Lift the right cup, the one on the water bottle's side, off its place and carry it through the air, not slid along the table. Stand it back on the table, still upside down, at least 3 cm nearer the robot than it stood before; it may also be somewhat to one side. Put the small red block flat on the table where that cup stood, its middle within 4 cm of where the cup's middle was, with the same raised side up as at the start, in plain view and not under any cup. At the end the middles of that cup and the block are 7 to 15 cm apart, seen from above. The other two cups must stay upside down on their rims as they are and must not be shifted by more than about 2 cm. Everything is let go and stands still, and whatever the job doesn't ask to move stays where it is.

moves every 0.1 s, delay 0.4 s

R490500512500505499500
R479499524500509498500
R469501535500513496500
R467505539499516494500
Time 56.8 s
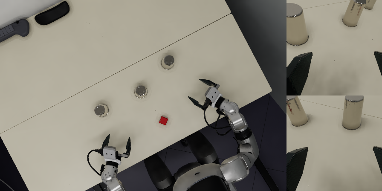C587 R548852273421536550555505583082e600839211 L472850223521542589597477488082e488836149

R471507535498515494500
R477508529498512494500
R489507517499507495500
R496504507500503497500
R499501502
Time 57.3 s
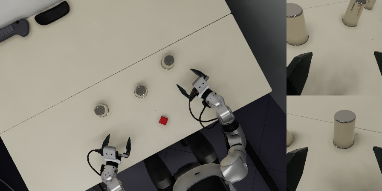C587 R536850286431536563568503573082e589841221 L472850223521542589597477488082e488836149

R497498501
R497498500
R497497500
R497497500
R498497500
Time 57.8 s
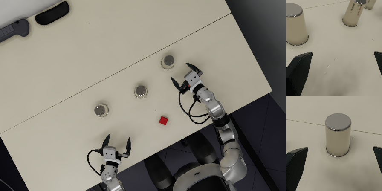C587 R533853291438540568574501567082e581840225 L472850223521542589597477488082e488836149

R499497500
R499498500
hold
hold
hold
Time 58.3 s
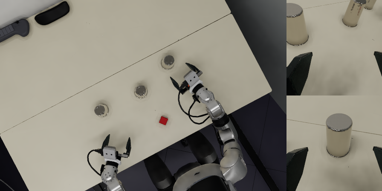C587 R532852291438540568574501567082e581840225 L472850223521542589597477488082e488836149

hold
R492509510499503500500
R484519519499506500500
R481526525499507499500
R483528526499506498500
R486522523499504498500
R487519520499503499500
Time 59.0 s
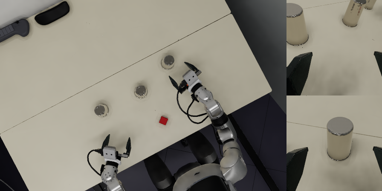C587 R530853293439539569575501566082e578839226 L472850223521542589597477488082e488836149

R491514515
R494510511
R498507506499500499490
R498504503499500499490
R498502501500500500460
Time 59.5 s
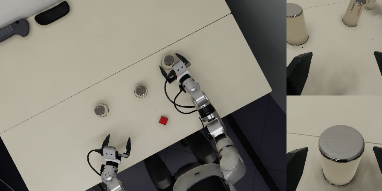C587 R522860304444540573579501561082e568834232 L472850223521542589597477488082e488836149

R498500500500500500462
R499499500500499500477
R499499500500499500486
R499499500500499500486
R499499500500500500486
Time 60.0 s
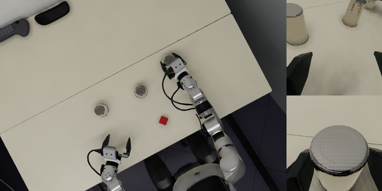C587 R521863306445541573580500560054e565831234 L472850223521542589597477488082e488836149

R500490500
R501481500
R505472498
R511470496
R508480496
R503490497
R501499498
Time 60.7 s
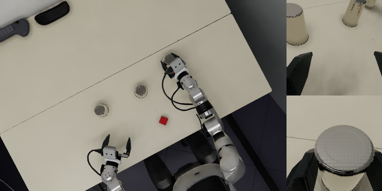C587 R521859306445541573580499560050e565831234 L472850223521542589597477488082e488836149

hold
hold
hold
hold
hold
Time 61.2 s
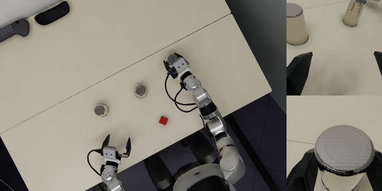C587 R523853305445542573580499561050e568832234 L472850223521542589597477488082e488836149

hold
hold
R519498493
R538497486501499501490
R550495480
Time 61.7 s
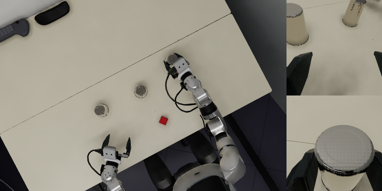C587 R523853305445541573580500560050e570833233 L472850223521542589597477488082e488836149

R549491477502498503490
R543497480501498503490
R538502483501498503490
R524512490
R514518495
R506518500
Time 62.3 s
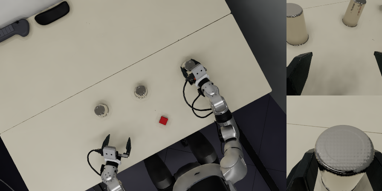C587 R543854298446542573580500560050e583839227 L472850223521542589597477488082e488836149

R505519500
R503513499
R502510499
R502507499
R502507499
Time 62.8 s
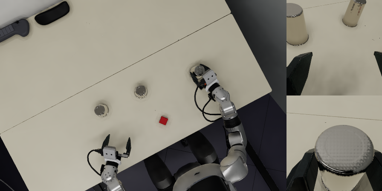C587 R551859294443539572579502561050e590841220 L472850223521542589597477488082e488836149

R502505499499501499531
R502505499499501499531
R502505499499501499522
R502504499
R502504499
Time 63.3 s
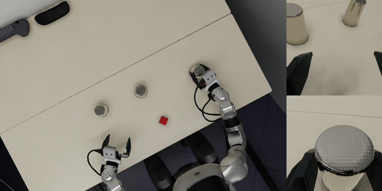C587 R551861294443539572579502561054e590841220 L472850223521542589597477488082e488836149

R502503499
R502502499
R501502500
R501500500
hold
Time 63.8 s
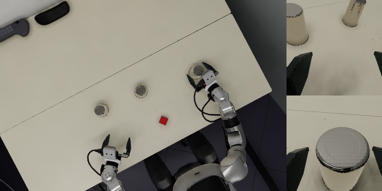C587 R551861294443539572579502561080e589841220 L472850223521542589597477488082e488836149

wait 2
R510491485
R521482471
R512476452500494500500
R496474443500489500500
R474483438499484499500
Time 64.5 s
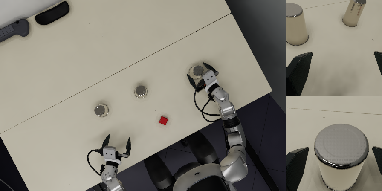C587 R552862293444540572580502561080e590841218 L472850223521542589597477488082e488836149

R461491438498481498500
R453498438497479497500
R452503436496479497500
R453504435496479496484
R455505435496480495484
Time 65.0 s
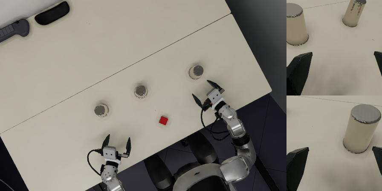C587 R553856272437543565572500569080e599842205 L472850223521542589597477488082e488836149

R462505443497482495492
R467505450497485496500
R481505469498491497500
R491504483499495499500
R498502493
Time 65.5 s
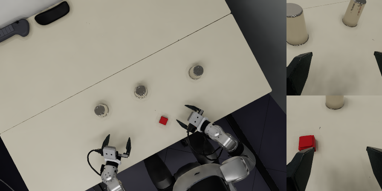C587 R533856245424549542548500587065e598843202 L472850223521542589597477488082e488836149

R498501496
R499501496
R499502496
R499501497
hold
